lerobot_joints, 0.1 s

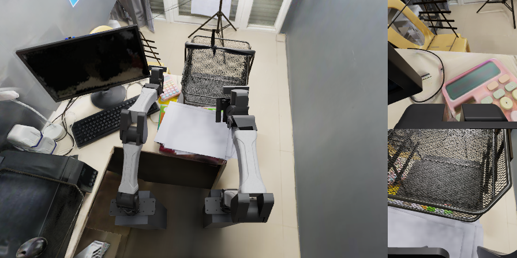R joints -1 72 72 -42 -1 -1, 334 -213 217, 73 0 -68, 0 -100 0, 74. L joints -10 146 122 -19 -16 1, 632 146 22, 75 15 -64, 2 -98 -20, 0. Camera -121 -48 984, 46 -2 -89, -2 -100 1
{"right_j1.pos": -0.8, "right_j2.pos": 72.4, "right_j3.pos": 71.8, "right_j4.pos": -42.3, "right_j5.pos": -0.5, "right_j6.pos": -0.5, "right_grip.pos": 100, "left_j1.pos": -10.1, "left_j2.pos": 145.6, "left_j3.pos": 122.5, "left_j4.pos": -18.8, "left_j5.pos": -15.9, "left_j6.pos": 1.2, "left_grip.pos": 0}

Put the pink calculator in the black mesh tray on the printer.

{"right_j1.pos": -0.8, "right_j2.pos": 72.4, "right_j3.pos": 71.8, "right_j4.pos": -42.3, "right_j5.pos": -0.5, "right_j6.pos": -0.5, "right_grip.pos": 100, "left_j1.pos": -10.0, "left_j2.pos": 146.5, "left_j3.pos": 122.3, "left_j4.pos": -16.2, "left_j5.pos": -12.9, "left_j6.pos": 8.0, "left_grip.pos": 0}
